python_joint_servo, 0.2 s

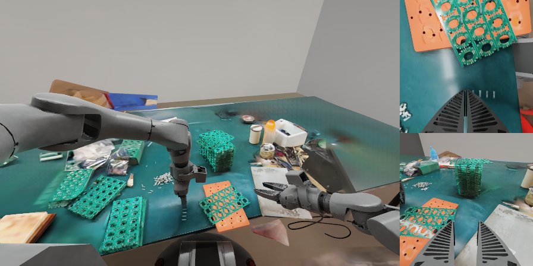R joints -111 -43 10 -115 28 -26 29, 256 -244 87, 70 49 -53, 57 -82 0, 52. L joints 2 28 109 -92 -40 61 -38, 228 97 16, 0 0 -100, -100 -8 0, 2. Base. Camera -237 27 654, 86 0 -50, 0 -100 0
right.servo_j([-1.944, -0.752, 0.178, -1.998, 0.490, -0.462, 0.499])
right.gripper.move(0.052)
left.servo_j([0.042, 0.481, 1.903, -1.602, -0.700, 1.070, -0.657])
left.gripper.move(0.002)
base.move(0.000, 0.000, 0.000)

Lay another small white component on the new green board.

right.gripper.move(0.054)
left.servo_j([0.013, 0.488, 1.881, -1.642, -0.722, 1.110, -0.664])
left.gripper.move(0.000)
